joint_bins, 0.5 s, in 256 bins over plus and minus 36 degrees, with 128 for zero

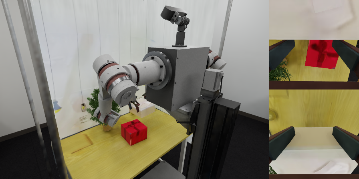R joints 123 -104 69 98 9 -134 -63, 402 -223 199, -5 9 -99, -100 -6 4, 78. L joints -121 -102 153 -94 -34 105 9, 389 -46 201, -8 -23 -97, -99 -6 10, 78. Camera -420 636 771, 72 -61 -34, -65 -76 0

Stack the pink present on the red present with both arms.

126 130 110 131 142 132 151 254 132 132 129 116 131 144 125 254
